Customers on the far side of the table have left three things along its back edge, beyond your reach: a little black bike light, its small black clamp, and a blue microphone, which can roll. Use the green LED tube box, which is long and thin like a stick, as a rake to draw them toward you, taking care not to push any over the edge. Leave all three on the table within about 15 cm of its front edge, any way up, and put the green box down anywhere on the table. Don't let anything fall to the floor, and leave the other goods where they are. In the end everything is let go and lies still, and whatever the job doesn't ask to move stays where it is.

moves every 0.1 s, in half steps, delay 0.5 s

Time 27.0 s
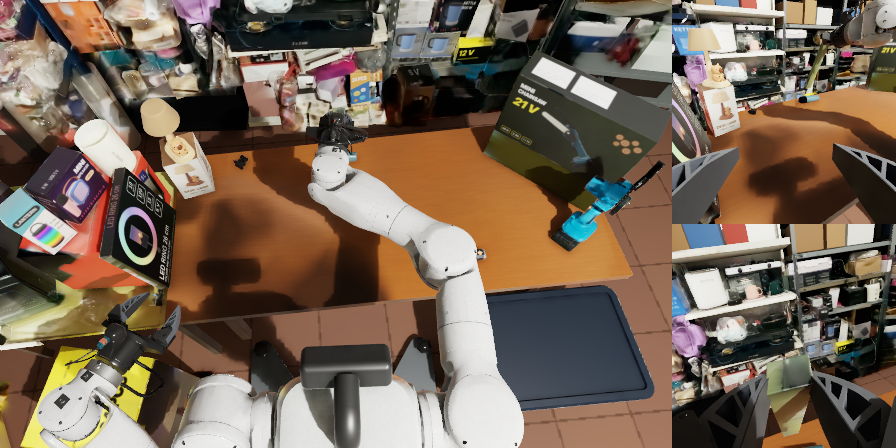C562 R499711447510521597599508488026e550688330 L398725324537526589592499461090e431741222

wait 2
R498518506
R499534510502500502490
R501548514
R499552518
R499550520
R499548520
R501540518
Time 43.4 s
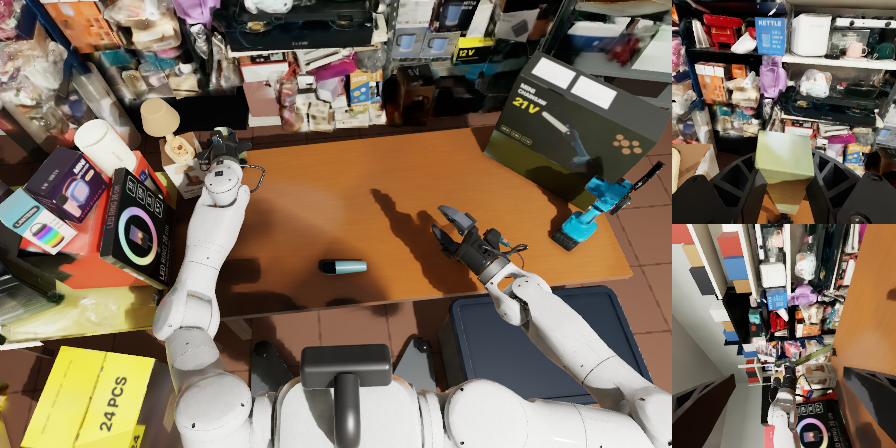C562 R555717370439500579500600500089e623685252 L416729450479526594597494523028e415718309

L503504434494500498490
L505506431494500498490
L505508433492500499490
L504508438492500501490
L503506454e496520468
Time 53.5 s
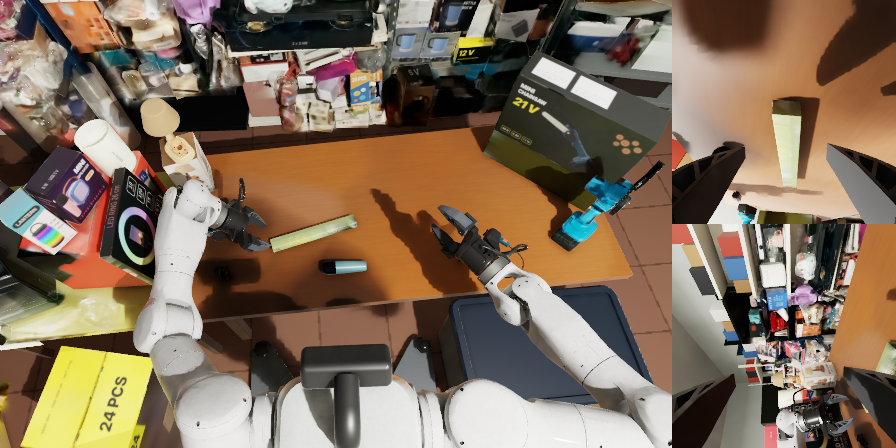C562 R555717370439500579500600500089e623685252 L446771386559581503474516595080e408717305

hold
hold
hold
hold
hold
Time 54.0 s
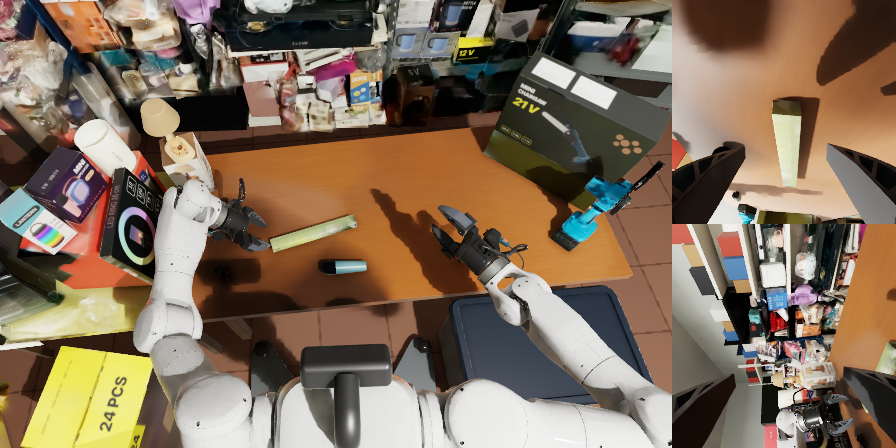C562 R555717370439500579500600500089e623685252 L446771386559581503474516595080e408717305

done
